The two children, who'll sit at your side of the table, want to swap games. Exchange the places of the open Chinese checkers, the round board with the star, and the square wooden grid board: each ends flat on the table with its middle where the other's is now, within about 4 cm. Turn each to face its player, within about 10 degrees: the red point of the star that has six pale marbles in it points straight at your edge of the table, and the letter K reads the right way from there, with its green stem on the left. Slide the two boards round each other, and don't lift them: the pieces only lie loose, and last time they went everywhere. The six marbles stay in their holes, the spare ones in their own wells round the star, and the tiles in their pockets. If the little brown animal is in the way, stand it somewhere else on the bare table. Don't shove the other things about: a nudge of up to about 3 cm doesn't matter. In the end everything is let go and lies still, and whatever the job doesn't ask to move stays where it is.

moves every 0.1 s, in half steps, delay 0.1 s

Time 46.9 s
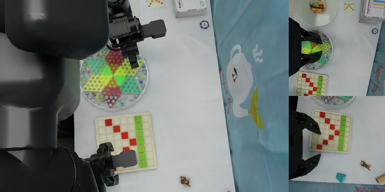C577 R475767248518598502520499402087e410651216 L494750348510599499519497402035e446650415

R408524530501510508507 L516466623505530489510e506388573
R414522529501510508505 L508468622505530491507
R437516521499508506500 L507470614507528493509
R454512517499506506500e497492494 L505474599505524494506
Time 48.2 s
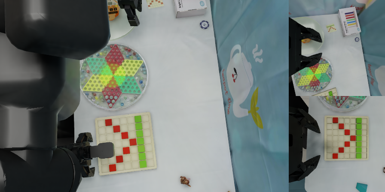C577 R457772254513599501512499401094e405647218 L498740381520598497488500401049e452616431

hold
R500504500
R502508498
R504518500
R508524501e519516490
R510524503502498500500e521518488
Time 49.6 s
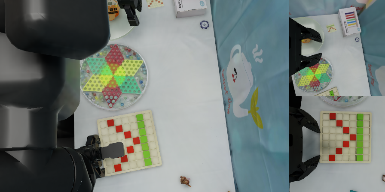C577 R467779253512599503523500403094e416655213 L498741381520598498488500401049e452616431

R553498496500484498500
R554498500500484498500
R555498498500484498500
R554498502502484498500
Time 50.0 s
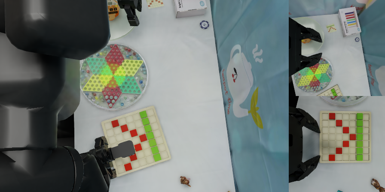C577 R476778252511599504533500406094e424659210 L498741381520598498488500401049e452616431

R550498500500484498500
R550498500500484498500
R548500503500482498500
R550500502500482498500
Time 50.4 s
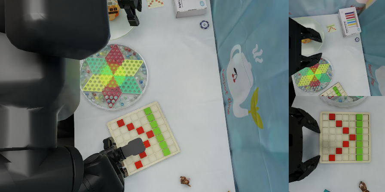C577 R484778252511599506544500410094e432662208 L498741381520598498488500401049e452616431

R550498506500484500500
R552498504498484498500
R553498508500484498500
R547500509500484498500
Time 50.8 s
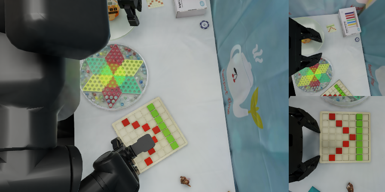C577 R492778254510599507554501416095e441665206 L498741381520598498488500401049e452616431

R551498508500484498500
R547498511500484500500
R551498510498484498500
R549498514500484498500
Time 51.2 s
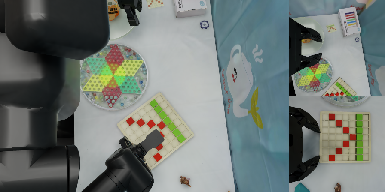C577 R501778256510599508563500422095e451667206 L498741381520598498488500401049e452616431

R547498515500484498500
R547498513498484498500
R546498517500482500500
R546498519500482500500
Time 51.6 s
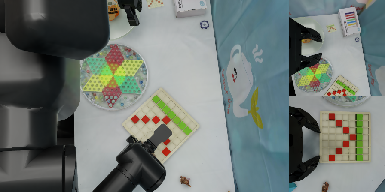C577 R509779259508599510572501430095e461668207 L498741381520598498488500401049e452616431

R548498518500484498500
R546498521500484498500
R544498521500484498500
R543498525500484498500
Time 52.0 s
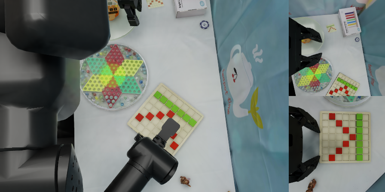C577 R517779262507599510579500439095e471668208 L498741381520598498488500401049e452616431

R543498529500484498500
R541496533500484500500
R541496533500484500500
R537498530502486498500
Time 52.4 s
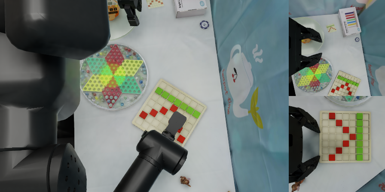C577 R524779267506599510586500448095e480668211 L498741381520598498488500401049e452616431

R533498528502486498500
R522498521500490500500
R516498518500494500500
R507498511
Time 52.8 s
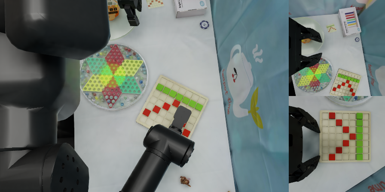C577 R528779270506599511589500454095e485667214 L498741381520598498488500401049e452616431

R501498508
R499498506
R499498506
R499498506
R499498506
R499498506
R499500506
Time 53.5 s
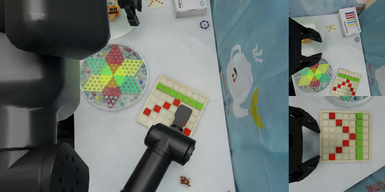C577 R529778270506599511589500455095e486667214 L498741381520598498488500401049e452616431

hold
hold
hold
hold
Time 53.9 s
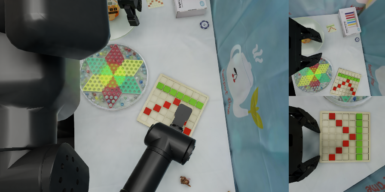C577 R529778271506599511589500455095e486667215 L498741381520598498488500401049e452616431

R504500502
R507500505500496500500
R515500514500492498500
R522500521500490498500
R527498529500486500500
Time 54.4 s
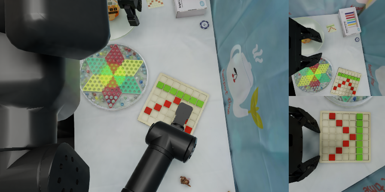C577 R530779273505599512591500459095e489667217 L498741381520598498488500401049e452616431

R533498532500484500500
R534498534500484498500
R534498534502486498500
R532498536502486498500
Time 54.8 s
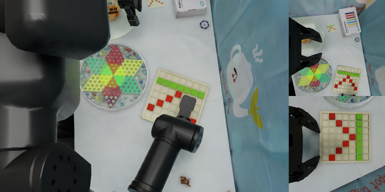C577 R536778280504599513595501469095e495666221 L498741381520598498488500401049e452616431

R530498536502484496500
R528498539504484498500
R526500537504486498500
R528498535504486496500
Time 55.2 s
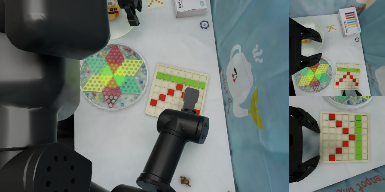C577 R541778287503599516598500479095e500664226 L498741381520598498488500401049e452616431

R524498537504484498500
R524498539504484498500
R526498539504486498500
R522500541504486498500
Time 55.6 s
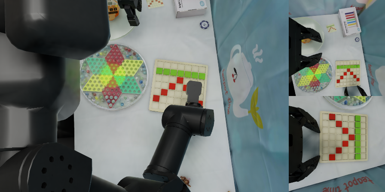C577 R545778295502598520599500490095e504663232 L498741381520598498488500401049e452616431

R522500541504486498500
R517498542504486500500
R516498540504486500500
R513500542504488498500
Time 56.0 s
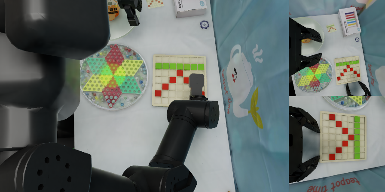C577 R549778303499597523600501500095e507662239 L498741381520598498488500401049e452616431

R511500544504490498500
R507500545506492501500
R505498545504494500500
R504500539502496498500
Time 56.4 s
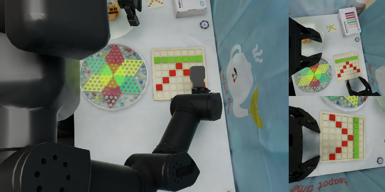C577 R550778312498596526600500506095e508661246 L498741381520598498488500401049e452616431

R500500538
R499500524
R500498516502498500500
R501500508
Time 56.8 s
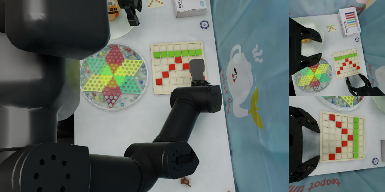C577 R550778317498596528600500507095e508661251 L498741381520598498488500401049e452616431

hold
hold
hold
hold
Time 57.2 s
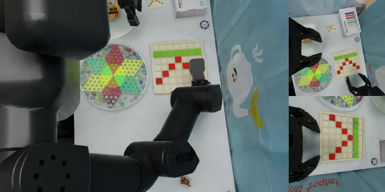C577 R550778318498596528600500507095e508661250 L498741381520598498488500401049e452616431

R500492498
R500484496
R503474492
R503470488
R498470486506502501500
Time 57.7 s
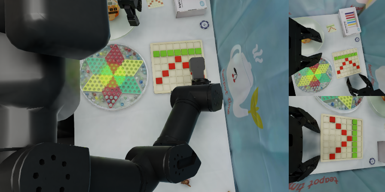C577 R550774317498596528600500508095e508661245 L498741381520598498488500401049e452616431

R490472485514504502500
R473474475524510503491
R457472473532514506491
R442476465532520506483
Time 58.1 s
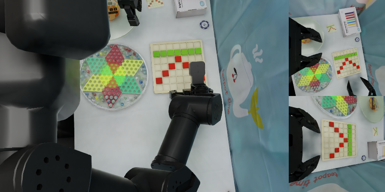C577 R545767316498590544600500503091e504662231 L498741381520598498488500401049e452616431

R438478465530526505487
R429484468524528505483
R431488468518532504488
R429492474511534505484
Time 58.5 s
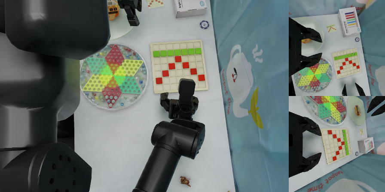C577 R534762312508580559599503483072e491664213 L498741381520598498488500401049e452616431

R427496474507536505489
R426500480504536504484
R424504479497536506489
R423504483493538509484
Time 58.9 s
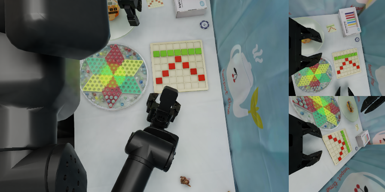C577 R522761308522579557591504458055e475666207 L498741381520598498488500401049e452616431

R423504487491538509488
R422504495487538511484
R420506497485538512488
R423504503484536514484
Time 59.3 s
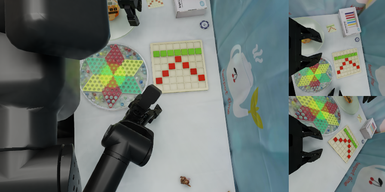C577 R510762304532586540575503434038e460670211 L498741381520598498488500401049e452616431

R421506501482534516489
R431504506480530514486
R435504507480528516490e428514582
R451504509486520513491
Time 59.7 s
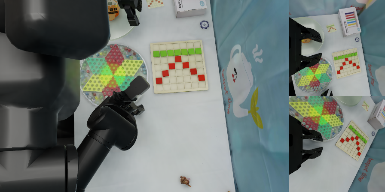C577 R497763303530593519559497419023e447673222 L498741381520598498488500401049e452616431

R463502508491514509495
R480502500495506506500
R492502501
R498502496
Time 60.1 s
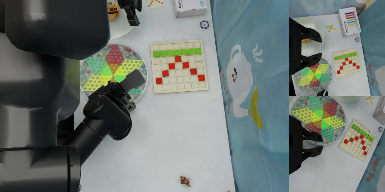C577 R492763305528595514555497416019e441674229 L498741381520598498488500401049e452616431

R498502496
R498502496
R498502496
R498502496
R498502496
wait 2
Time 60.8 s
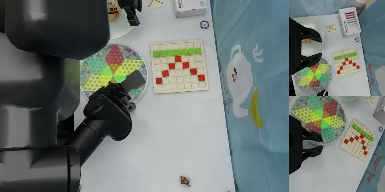C577 R492763304527595514554497416019e441674229 L498741381520598498488500401049e452616431

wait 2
R500504500
R500508500
R500514498
R502518498
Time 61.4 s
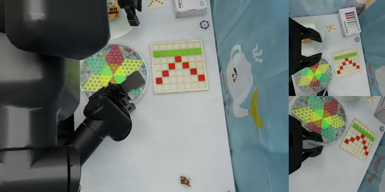C577 R492765304527595514554497416019e441674229 L498741381520598498488500401049e452616431

R502522498
R502524498
R502520500e521504492
R502516500e521504492
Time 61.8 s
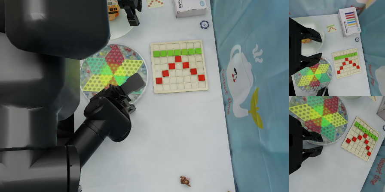C577 R491770304527595514554498416019e443674229 L498741381520598498488500401049e452616431

R506510499
R504506500
R504502502500500498482
R504500500500500498482
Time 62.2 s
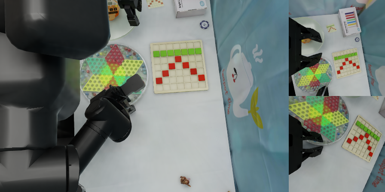C577 R491771304527595515555497416014e444674228 L498741381520598498488500401049e452616431

R504500498498500500488
R502496496
R506496499
R506496499
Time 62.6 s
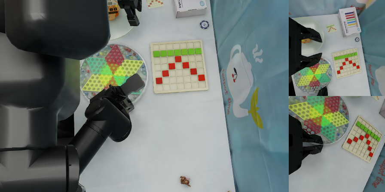C577 R491771304526595514555497416003e444674228 L498741381520598498488500401049e452616431

R506498499
R506498499
R506498501
R506498501
R506498499
R506498499
R504498500
hold
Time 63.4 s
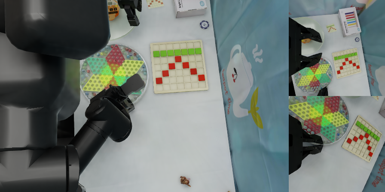C577 R492771304527595514555497416003e444674228 L498741381520598498488500401049e452616431

hold
R498498496500502500498
R497496490498504502498
R489496477495506507498
R482498468495506509498
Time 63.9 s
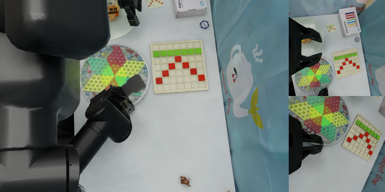C577 R492770301526596511553496415003e443674228 L498741381520598498488500401049e452616431

R476498459495510511498
R471498450492512515498
R474500443492514515498e490494485
R478500447494516515498e492494483
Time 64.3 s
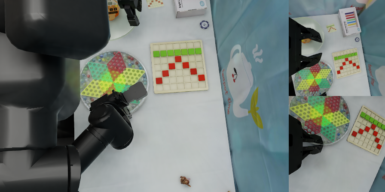C577 R488769292518598505545497411003e440673226 L498741381520598498488500401049e452616431

R481504439494516513498
R481504439495518511498
R475502441494520513498
R470502442494520513498
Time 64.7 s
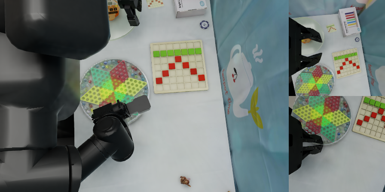C577 R485769281510600500534497406003e437671224 L498741381520598498488500401049e452616431

R472502444497522512498
R470502446497526512498e476484479
R470502446497528512498e474482477
R470502442497528510498
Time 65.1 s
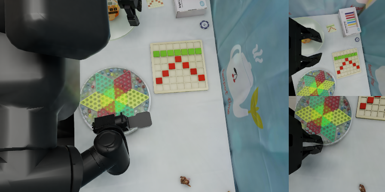C577 R481769271502600497517497402003e432668222 L498741381520598498488500401049e452616431

R468502446499532510498
R465502450499534510498
R465502454499534508498
R464500460501536506498e466472482
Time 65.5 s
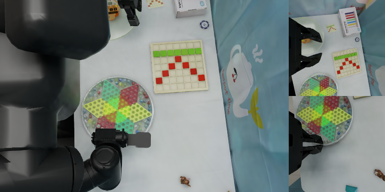C577 R476769260496600496494496400003e426664219 L498741381520598498488500401049e452616431

R464500464503536506498e468472480
R465502458501532508498
R466502462501534506498
R467502468502534504498
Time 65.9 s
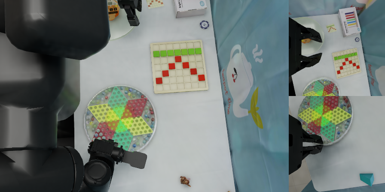C577 R471769253492600499469497405003e419659217 L498741381520598498488500401049e452616431

R465500474502534504498
R466500476502536504498e471470493
R468500478502536502498e473470489
R468500476500532502498
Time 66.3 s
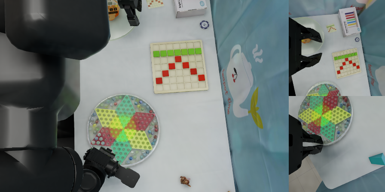C577 R467769248491600502446497416003e413655218 L498741381520598498488500401049e452616431

R468500482500534502498
R473500487502536500498
R475500491502532500498e478476498
R479500494500528500498e485478488
